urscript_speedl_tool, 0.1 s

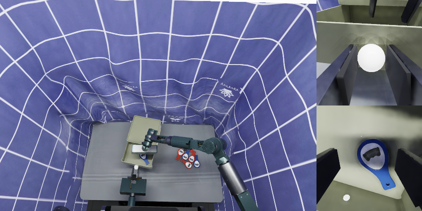R -86 1212 322, -15 98 11, 99 14 3, 59. L -127 1235 221, 5 25 97, 100 0 -5, 27. Camera 1414, 1 87 49, 100 -1 0

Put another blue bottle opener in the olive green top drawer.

speedl(in_tool([0.040, 0.140, -0.182, -0.14, -0.14, -0.33]), a=5) # right
rq_move(69) # right
speedl(in_tool([0.000, 0.000, 0.000, 0.00, 0.00, 0.00]), a=5) # left
rq_move(255) # left
